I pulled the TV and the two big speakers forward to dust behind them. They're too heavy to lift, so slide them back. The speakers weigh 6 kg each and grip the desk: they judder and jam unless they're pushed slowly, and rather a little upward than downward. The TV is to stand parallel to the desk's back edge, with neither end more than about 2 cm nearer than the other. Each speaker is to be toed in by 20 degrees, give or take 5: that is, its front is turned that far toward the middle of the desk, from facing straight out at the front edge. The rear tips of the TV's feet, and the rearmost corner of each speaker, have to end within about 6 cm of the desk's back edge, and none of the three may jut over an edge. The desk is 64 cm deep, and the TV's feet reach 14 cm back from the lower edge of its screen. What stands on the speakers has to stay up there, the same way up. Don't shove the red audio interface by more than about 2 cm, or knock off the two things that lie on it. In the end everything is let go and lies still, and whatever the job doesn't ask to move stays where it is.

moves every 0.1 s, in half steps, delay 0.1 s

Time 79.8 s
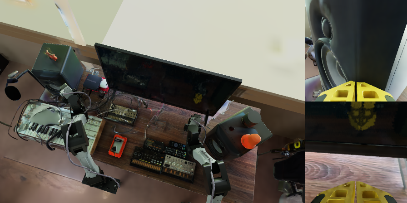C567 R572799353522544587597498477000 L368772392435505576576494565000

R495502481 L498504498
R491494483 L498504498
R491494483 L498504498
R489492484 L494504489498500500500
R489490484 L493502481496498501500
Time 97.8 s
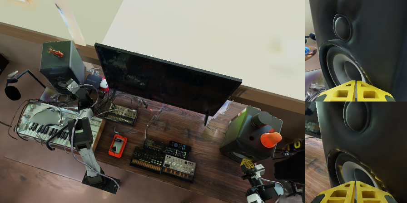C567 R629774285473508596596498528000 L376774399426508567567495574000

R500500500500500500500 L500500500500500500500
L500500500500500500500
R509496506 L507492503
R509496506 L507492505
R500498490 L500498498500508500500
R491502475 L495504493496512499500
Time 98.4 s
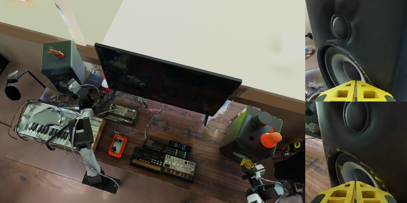C567 R628775284473509596596502527000 L376774399426508567567495574000

R512498463502506498500 L485512470487534496500
R535498455506514497500 L475520452479558494500
R568498439507524503500 L465518451481576493500
R584502426505530515500 L470494467489588494500
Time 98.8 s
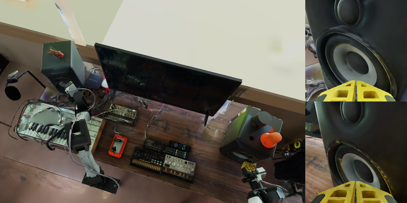C567 R634775279481510598598499519000 L370779393441518579580497560000

R607508442500530522500 L493482485499600496500
R626508467498526523500 L512482490504608497500
R632498523496514511500 L524472496513614502500
R631496564494508503500 L526478497519618507500
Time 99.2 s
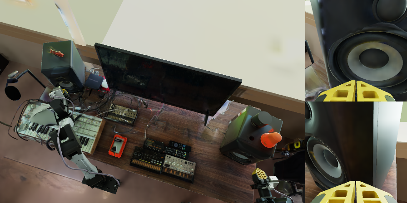C567 R654775274496511599600507503000 L362775392490515598599492511000

R613498598494502501500 L531500505518606509500
R593502620494500501500 L534510510516592511500
R586504627496502501500 L535506512510562510500
R588506628498506500500 L528500509505536507500
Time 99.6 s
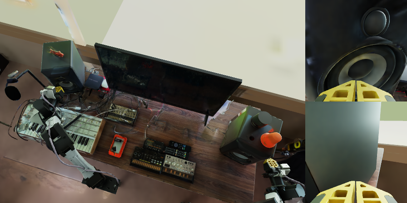C567 R666774292494513599600503506000 L363776395529508595596494471000

R595508623502514502500 L514496501503516506500
R601510620505518503500 L504500499503506506500
R594512607505520505500 L502510498
R585512599507520505500 L498514498
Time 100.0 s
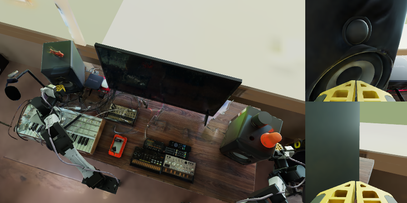C567 R679774313498511599600500502000 L366774396537506593593496463000

R567510577507518503500 L496512499
R554510561507516503500 L496510499
R529512539503512504500 L496510499
R509512527503508504500 L496508499
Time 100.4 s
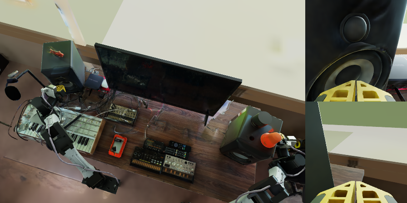C567 R685774324504507600600500496000 L366775396537507593593498463000

R497512519 L496508499
R493514516 L496508499
R490520512 L496508499
R489522508 L498508498
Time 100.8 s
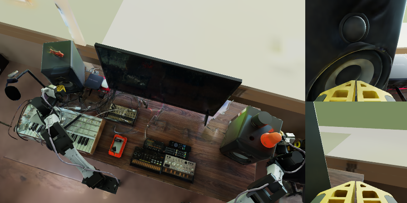C567 R683774327505506600600500495000 L366775396537507593593498463000

R489518506 L498508498
R489512506 L498508498
R494506503 L500506498
hold
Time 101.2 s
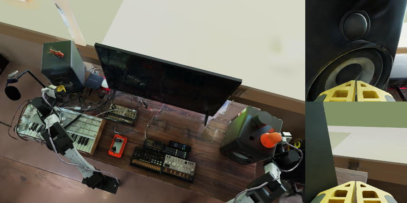C567 R680776329505507600600501495000 L366776396536507593593498464000

R504498497
R504496497
R502496498
hold
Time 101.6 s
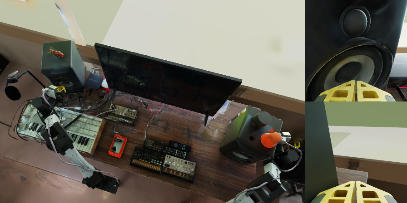C567 R680776329506507600600501494000 L366776396536507593593497464000

hold
hold
hold
R496500503 L497498507
R493502505 L494498513500502500500
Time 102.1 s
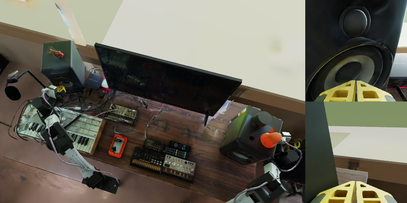C567 R680776329506507600600501494000 L366776396536507593593498464000

R467494520502490498500 L493498516
R441482533502478498500 L493490519
R400470553504462497500 L496482521
R358456570508446497500 L496478523
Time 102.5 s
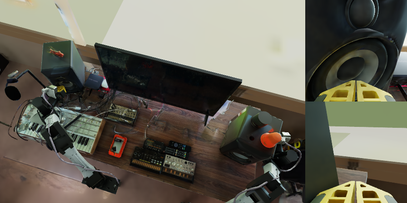C567 R680776329507507600600501493000 L365778397537508593593495463000

R331450577509434496500 L490466526507496507500
R304444584509424496500 L481454530510488510500
R294442588509420494500 L465432533515474516500
R285440591511416492500 L452408537518464521500
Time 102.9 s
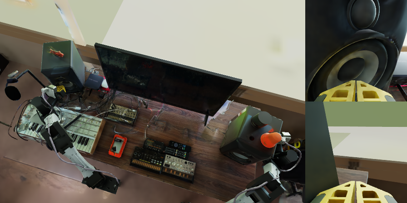C567 R680777329506507600600503493000 L364778397538508592592495462000

R276438597511412492500 L444396539520458523500
R268436602513406492500 L434382540525452526500
R261434608513402492500 L433380545525452526500
R252434614513398492500 L429380545525452526500
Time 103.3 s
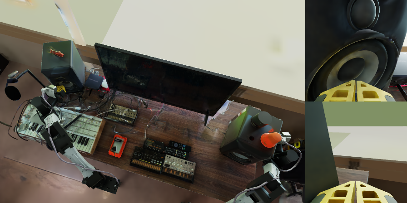C567 R680777329506508599600504494000 L364778397538508592592495462000

R245432617515396491500 L428378550525454528500
R238432614517392491500 L424376554525456528500
R240436603515390493500 L423376558526458530500
R243442599513392496500 L422374563526458530500
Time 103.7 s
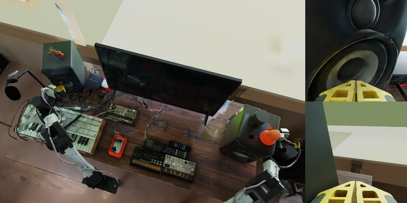C567 R678775335502507600600501498000 L364778397542508590591495458000

R245444595511392496500 L421376567526458530500
R242446593512392498500 L419376569526456530500
R242446593512392498500 L418378574526454530500
R239444596513390496500 L416380578524450530500
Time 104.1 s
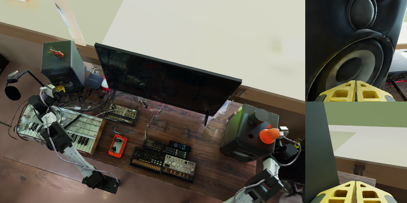C567 R677775336498508600600502502000 L364778397551507586586495450000

R235444596513390496500 L417380580524446530500
R500500500500500500500 L500500500500500500500
R500500500500500500500 L500500500
R487498508 L503494493
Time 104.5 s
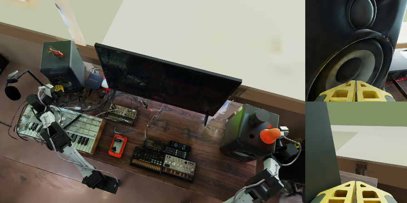C567 R677775336497508600600503502000 L362779397550507586587495450000

R485498509 L504484497
R485498509 L508484499
R485498509 L509472503
R487498508 L509472503
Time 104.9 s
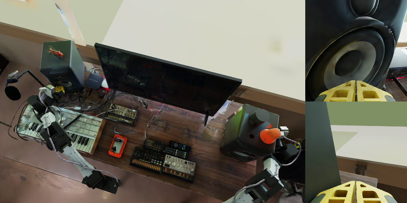C567 R677775336497508600600503502000 L362781397549508587587495451000

R461492521504484497500 L492450526513478514500
R437484532505474495500 L478426547521452525500
R391472548507456495500 L463402545521444525500
R343458567509440494500 L452378549522442522500
R310448575511426494500 L450376550522450522500
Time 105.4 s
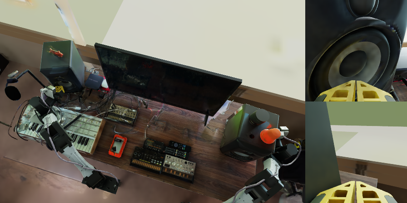C567 R677775336498508600600503502000 L362781397542507591591501458000

R277440581513414494500 L448374552522452522500
R267438584513408494500 L447372556522454522500
R257436586513404494500 L444370561521456525500
R250434592515400493500 L443368565521460525500
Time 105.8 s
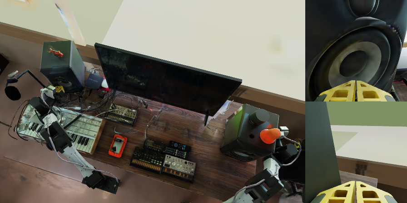C567 R677775336497508600600503503000 L362781397542508590591500458000

R243434595515398493500 L441368569523460528500
R233432599515394493500 L440368574526462530500
R226432604515390493500 L439370578528462532500
R500500500500500500500 L500500500500500500500
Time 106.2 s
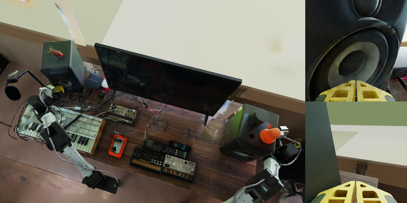C567 R677775336497508600600504503000 L361781398548508587588496452000

R500500500500500500500 L500500500500500500500
R487500508 L505494493
R487500508 L505482495
R487500508 L508482497
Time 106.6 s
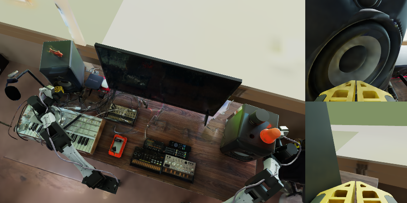C567 R677775336497508600600504503000 L361784397546509588589495454000

R487500508 L506472501
R487498508 L506470501505502503500
R487498508 L504470501
R444482528506478497500 L501478492
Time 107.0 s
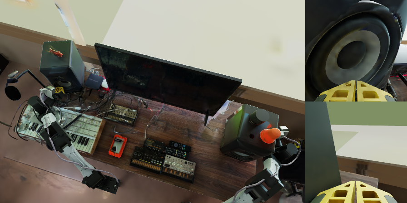C567 R677775336497508600600504503000 L361783397546509588589495454000

R401466548509462492500 L495488485
R365452561511448492500 L489486451502502502540
R326438572513434492500 L486484421500502500540
R305432578515426491500 L478474409502502502540
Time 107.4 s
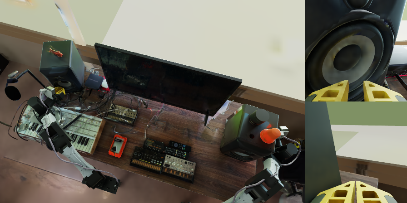C567 R677775336497508600600504503000 L361782392546510588589494454039

R283424582517418491500 L476464411505504505540
R277422583517414491500 L489474439505506503540
R269422584517412491500 L502488463505508503528
R267420582517412491500 L507500482502508502512
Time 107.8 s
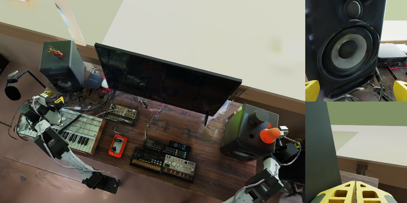C567 R677775336497508600600503503000 L357777381545509589589496455090

R263420583517410491500 L504504489502506502500
R259418584517408491500 L502500489
R255416585517408491500 L501500492
R254416589517406491500 L501500492
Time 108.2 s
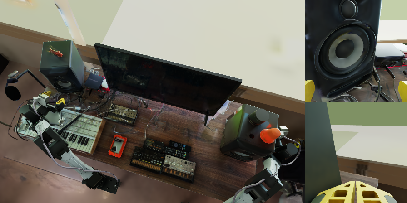C567 R677775336497508600600503503000 L358778381546509588589496454093

R250416592517404491500 L501498492
R247416594517402491500 L499498492
R245416597517400491500 L497500494
R243416599517400491500
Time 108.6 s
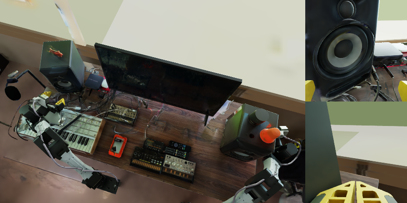C567 R676775337495508600600503505000 L358777380547508588588497453093

R500500500500500500500
R500500500500500500500
R494498499
R494498501
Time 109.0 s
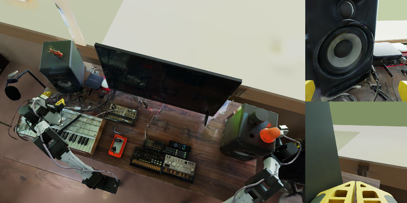C567 R676775337495508600600503505000 L358777380547508588588497453093

R503500491
R513500483
R513500459498494500500
R511500435498494500500
R501500390496492501500
R491496357494490501500
R476488334496490499500
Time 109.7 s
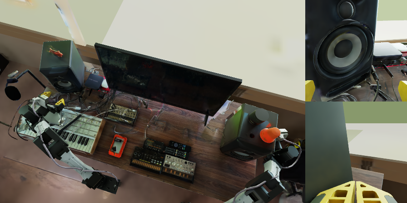C567 R673777327490511599599508509000 L358777380547508588588497453093

R468482323499492494500
R460484320503498493500
R458488321505500495500
R449494326508504497500
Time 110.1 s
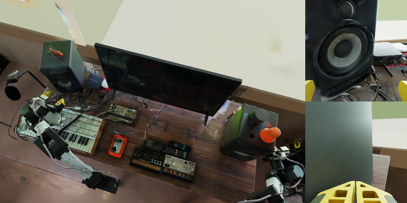C567 R664774300488513599599511510000 L358777380547508588588497453093

R439496332509506496500
R404494383510494490500
R378490430511482484500
R388488486513474479500
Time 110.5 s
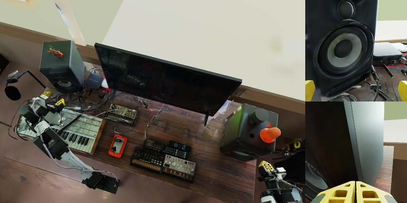C567 R649774280488510599599512511000 L358777380547508588588497453093

R411490516512472476500
R455498522508480486500
R488504512503490493500
R511504506501496496500
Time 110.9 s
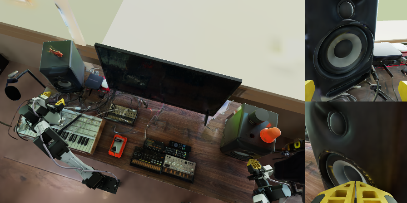C567 R637772285474507596597503526000 L358777380547508588588497453093

R522504508
R531500513505498493500
R533504514502498498500
R537504512500504498500
